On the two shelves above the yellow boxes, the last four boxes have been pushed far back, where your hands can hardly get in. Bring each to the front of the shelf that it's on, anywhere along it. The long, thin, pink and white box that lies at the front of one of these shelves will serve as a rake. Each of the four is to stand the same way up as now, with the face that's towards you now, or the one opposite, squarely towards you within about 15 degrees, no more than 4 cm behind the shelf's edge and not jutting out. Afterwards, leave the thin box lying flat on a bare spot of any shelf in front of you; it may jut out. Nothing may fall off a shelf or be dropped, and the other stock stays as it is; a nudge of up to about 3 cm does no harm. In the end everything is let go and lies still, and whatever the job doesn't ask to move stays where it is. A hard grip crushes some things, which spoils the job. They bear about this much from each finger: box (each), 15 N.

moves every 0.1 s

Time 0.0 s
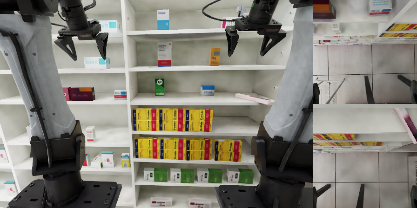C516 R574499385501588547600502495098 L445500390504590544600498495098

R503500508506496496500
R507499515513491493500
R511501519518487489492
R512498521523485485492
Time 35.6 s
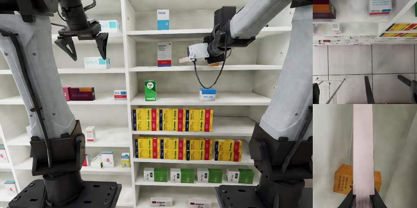C516 R557495434506514599484402514014 L445500390504590544600498495098

R497497517501512501500
R495499521501514501500
R490502523500514501500
R486503524500514501500
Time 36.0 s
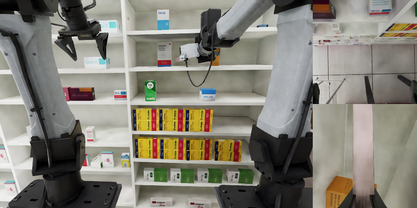C516 R552494441514513598486402515014 L445500390504590544600498495098

R480505521499511500500
R478506518499509500500
R480507513498506500500
R482508510498504500500
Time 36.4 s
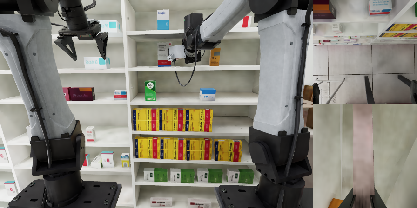C516 R542494448519512597487402515014 L445500390504590544600498495098

R489509505497503499500
R492510503497502499500
R493509499497499499500
R491508496497497499500
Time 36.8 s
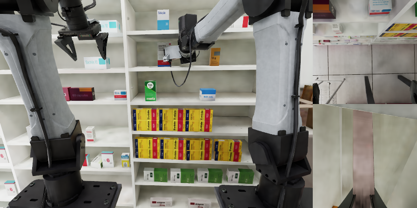C516 R538495449519512598487402515014 L445500390504590544600498495098

R491505496498488499500
R490502497499481499500
R493501496500475498500
R495497494501471497500
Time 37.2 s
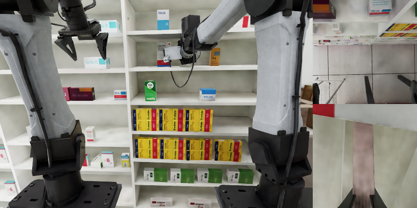C516 R536496449504513599486402513014 L445500390504590544600498495098

R494496492502472496500
R492496491502474497500
R485497491501477497500
R481499492500480497500
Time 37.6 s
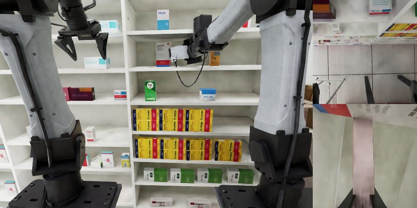C516 R536495450485512598483402509014 L445500390504590544600498495098

R474500490500481497500
R469499489500481498500
R475499490500485498500
R481500485500482498500
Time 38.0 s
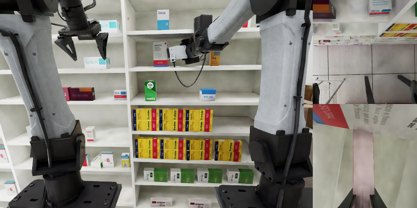C516 R530495448472512595481402506014 L445500390504590544600498495098

R486500480500479498500
R490502477499477498500
R494503475499478498500
R495504478499482498500
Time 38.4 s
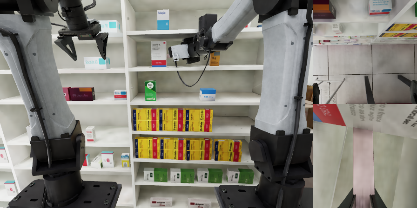C516 R528494445456511589481402502014 L445500390504590544600498495098

R494507479498485498500
R495509480497488498500
R497509479497489498500
R499509481497492498500
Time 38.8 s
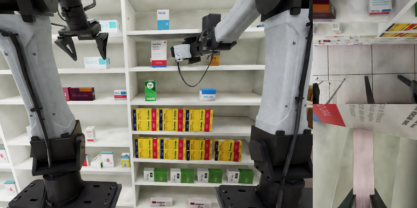C516 R527494442448510584481402500014 L445500390504590544600498495098

R502508483496496498500
R505509485496501499500
R505509487496501499500
R505510489496501499500
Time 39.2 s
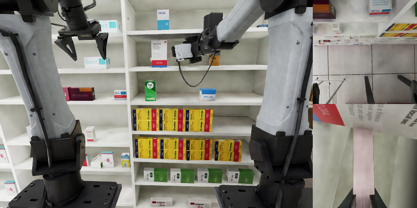C516 R527494440447510584480402500014 L445500390504590544600498495098

R505509493496501499500
R505510493496501499500
R505510493496501499500
R505510493496501499500
R504508494496500499500
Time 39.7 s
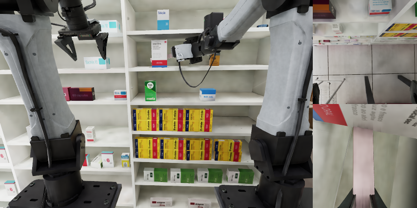C516 R527494439447511584480402501014 L445500390504590544600498495098

R503507496497500499500
R502505498
R500504499
hold
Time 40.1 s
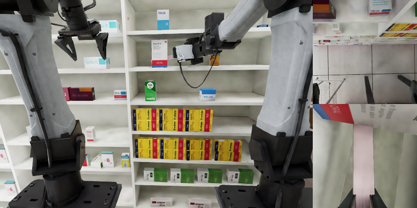C516 R528496438448514584480402504014 L445500390504590544600498495098

hold
hold
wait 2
R504498504501506500500
R509497508501513501500
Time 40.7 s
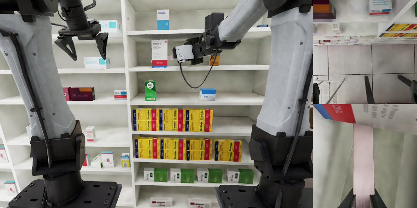C516 R529496438449514585479402504014 L445500390504590544600498495098

R514496508501515501500
R516494506501515502500
R525493502501513502500
R534493499501511502500
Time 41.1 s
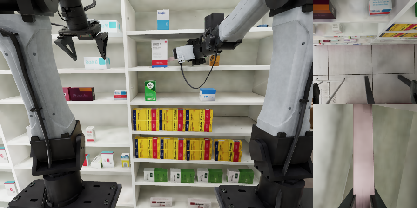C516 R533497439458515590479402507014 L445500390504590544600498495098

R540495496500509502500
R543497494500507502500
R541499490499505502500
R537500487499502502500
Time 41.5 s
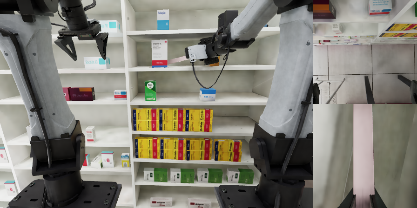C516 R546496437466515593480402509014 L445500390504590544600498495098

R537499486499502502500
R538499487500503501500
R534500489500503500500
R534500490500503500500
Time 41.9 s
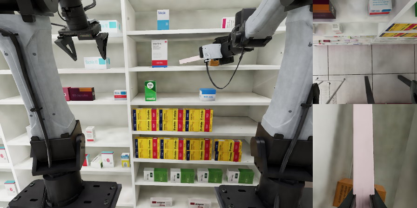C516 R562497433472516595482402511014 L445500390504590544600498495098

R536499490500503500500
R534499490501503500500
R535498490501504499500
R532498491501503499500
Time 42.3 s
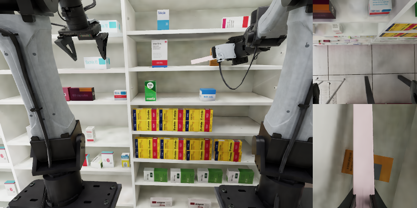C516 R574497429477516596482402512014 L445500390504590544600498495098

R529497492501503499500
R518497495
R514497497501501500500
R513497498501501500500
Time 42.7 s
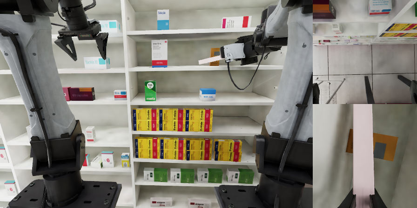C516 R581497427480516597482402513014 L445500390504590544600498495098

R515496498501502500500
R516496499
R511497500501502500500
R509495502502502500500
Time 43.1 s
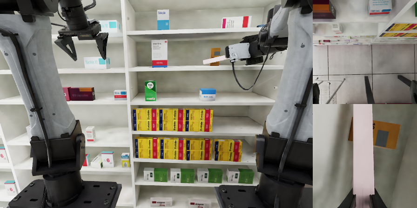C516 R586497426483516597483402513014 L445500390504590544600498495098

R509494503502503499500
R511493504502504499500
R513492504503505499500
R513491505503505499500
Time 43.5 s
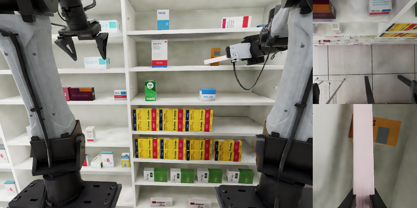C516 R587497426484516597483402514014 L445500390504590544600498495098

R511491505503504499500
R509491505503504499500
R508491505503503499500
R508491506503503499500
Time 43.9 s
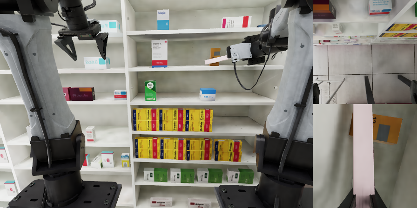C516 R587497426485516597483402514014 L445500390504590544600498495098

R508491505503503499500
R507492505503503500500
R506495504502502500500
R504499503
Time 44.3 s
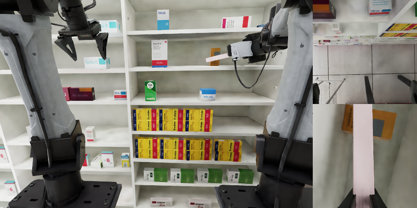C516 R589495426486514598482402511014 L445500390504590544600498495098

R502501502
hold
hold
hold
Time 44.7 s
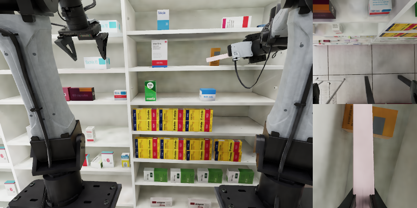C516 R589495427487514598482402511014 L445500390504590544600498495098

R505500498
R512500496
R523500495500502500500
R529501495500503500500
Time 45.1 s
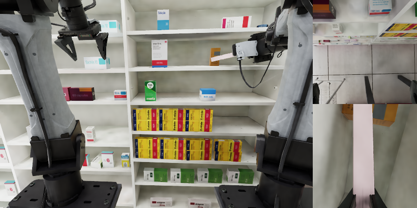C516 R596494426491513599483402512014 L445500390504590544600498495098

R533502497500506500500
R536501500500508499500
R526500501500507499500
R527497507501512499500
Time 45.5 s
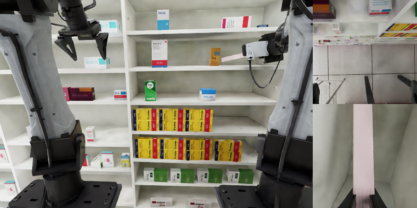C516 R606495426499514599484402513014 L445500390504590544600498495098

R529496512502516499500
R524496521502518500500
R517497527501518500500
R502499531501515501500
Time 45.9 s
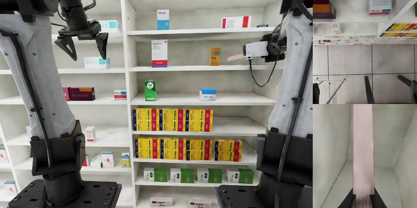C516 R614494432516512598486402515014 L445500390504590544600498495098

R494499533501513501500
R486500530501510501500
R480501528501507500500
R475501522501503500500
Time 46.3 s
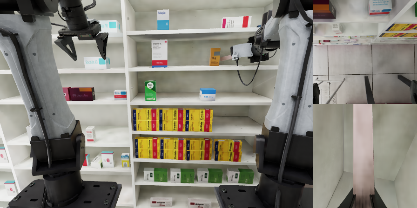C516 R609494441522512597488402515014 L445500390504590544600498495098

R473501518501500500500
R478500511501499500500
R483499507501498500500
R484499502501496499500
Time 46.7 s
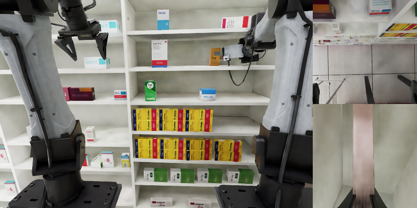C516 R602495446521512597488402515014 L445500390504590544600498495098

R481500498500494500500
R480501498500486499500
R479503497499478499500
R482506495498472499500
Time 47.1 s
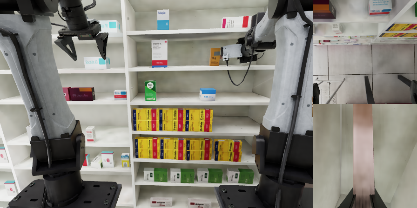C516 R598495446511512599487402513014 L445500390504590544600498495098

R487509494496469498500
R488510494496470499500
R483513495495470500500
R478513492496471501500
